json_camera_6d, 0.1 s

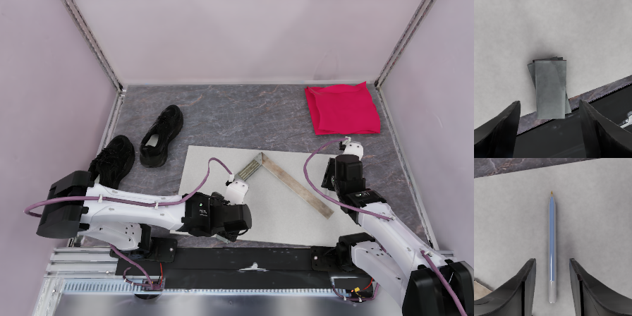R 318 62 862, 18 -34 92, 98 18 -13, 33. L -30 195 784, 27 4 96, 89 38 -26, 58. Camera 851, -3 -50 -87
{"right": {"position": [0.318, 0.062, 0.862], "rotation": [0.122, -0.923, -0.365, 0.976, 0.179, -0.127], "gripper": 0.033}, "left": {"position": [-0.030, 0.195, 0.784], "rotation": [0.375, -0.925, -0.065, 0.888, 0.378, -0.262], "gripper": 0.058}}

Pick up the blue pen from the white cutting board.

{"right": {"position": [0.317, 0.066, 0.869], "rotation": [0.121, -0.925, -0.360, 0.976, 0.177, -0.127], "gripper": 0.032}, "left": {"position": [-0.032, 0.201, 0.792], "rotation": [0.379, -0.923, -0.062, 0.887, 0.381, -0.261], "gripper": 0.058}}
